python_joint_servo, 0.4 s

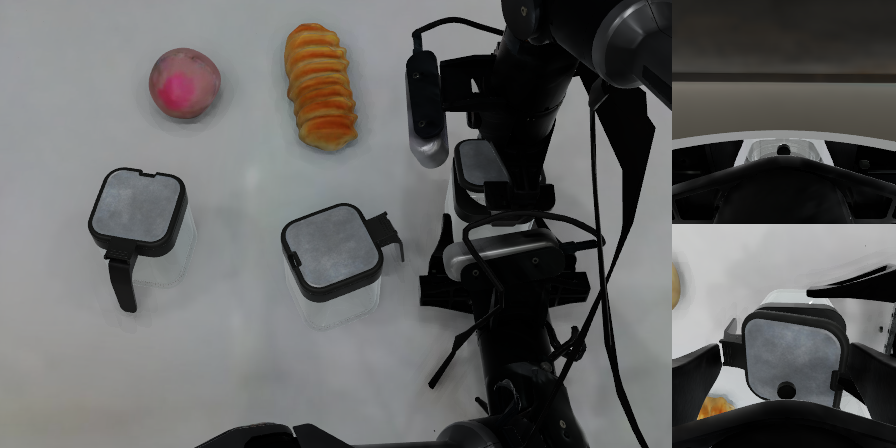R joints 17 135 -106 2 65 -71, 445 -135 99, 7 2 -100, -100 0 -7, 98. L joints -67 171 -126 -83 -67 51, 413 -135 39, 98 2 -21, -2 100 -1, 75. Camera 3 6 749, 51 0 -86, 0 -100 0
right.servo_j([0.301, 2.355, -1.852, 0.034, 1.127, -1.244])
right.gripper.move(0.098)
left.servo_j([-1.169, 2.980, -2.193, -1.455, -1.164, 0.897])
left.gripper.move(0.075)

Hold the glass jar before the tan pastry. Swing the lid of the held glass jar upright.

right.servo_j([0.299, 2.325, -1.915, 0.003, 1.173, -1.233])
right.gripper.move(0.099)
left.servo_j([-1.173, 2.978, -2.191, -1.459, -1.154, 0.901])
left.gripper.move(0.067)
